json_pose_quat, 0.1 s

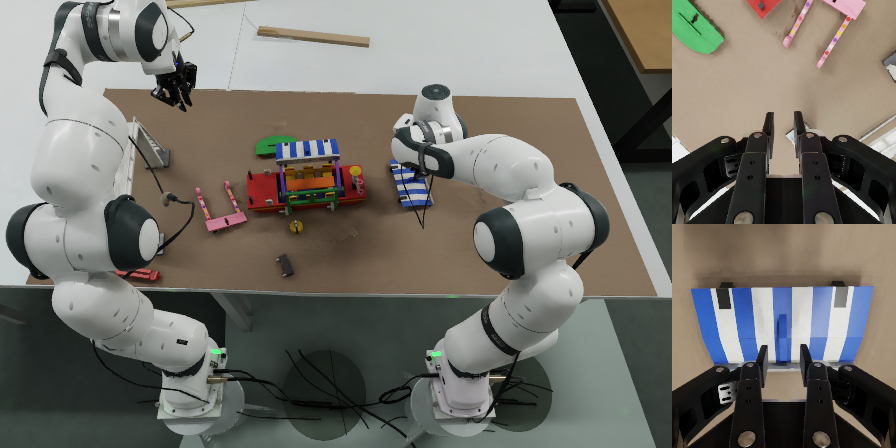R 544 -274 70, 1 -5 -100, 99 16 0, 33. L 559 373 340, 0 0 -100, -84 55 0, 20. Camera -189 -7 1126, 46 -1 -89, 0 -100 2
{"right": {"position": [0.544, -0.274, 0.070], "rotation": [0.021, 0.650, 0.760, -0.016], "gripper": 0.033}, "left": {"position": [0.559, 0.373, 0.340], "rotation": [0.002, 0.477, -0.879, 0.000], "gripper": 0.020}}

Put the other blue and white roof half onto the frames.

{"right": {"position": [0.545, -0.274, 0.068], "rotation": [0.020, 0.649, 0.760, -0.016], "gripper": 0.032}, "left": {"rotation": [0.002, 0.476, -0.879, -0.001], "gripper": 0.019}}
